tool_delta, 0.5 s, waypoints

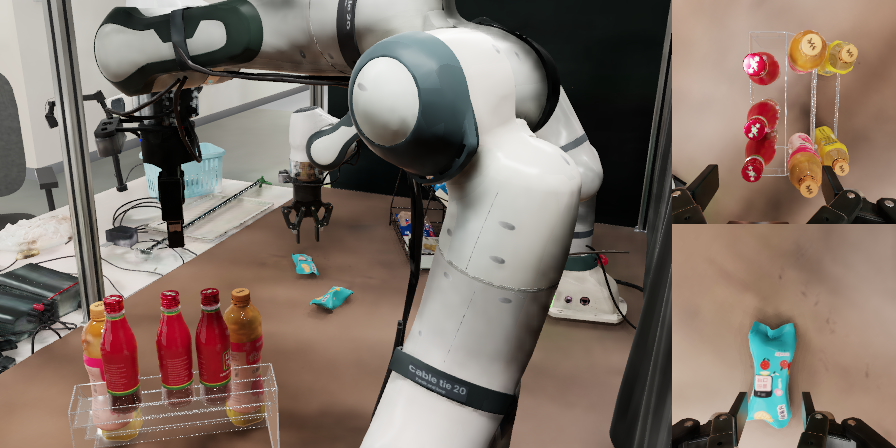R -77 679 1761, 0 100 1, 97 0 26, 48. L -233 363 949, 0 100 0, -21 0 98, 87. Camera 777, 0 34 94, 100 0 0

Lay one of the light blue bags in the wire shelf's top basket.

R499491519500499503501 L500500500500500500499
